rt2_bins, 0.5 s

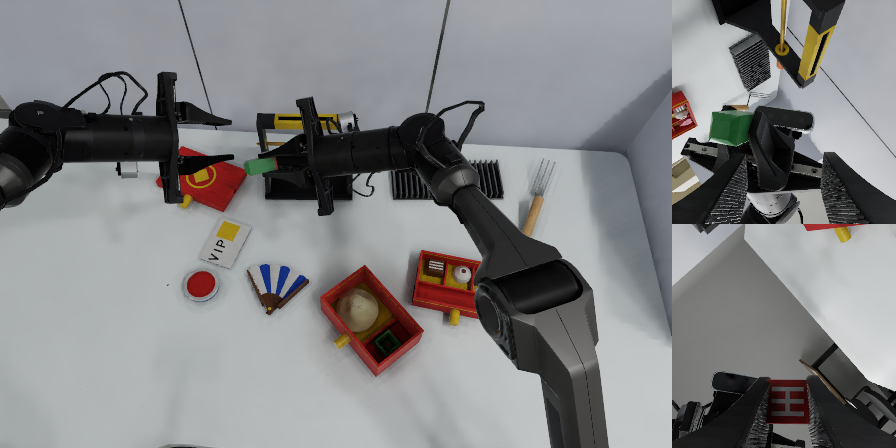R 472 79 191, 7 94 -33, -66 -21 -72, 20. L 471 139 242, 40 -78 -47, 81 6 59, 39. Camera 11 -37 827, 50 2 -87, 5 -100 0

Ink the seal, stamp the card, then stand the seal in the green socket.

0 137 125 135 132 152 110 255 128 128 128 128 128 128 153
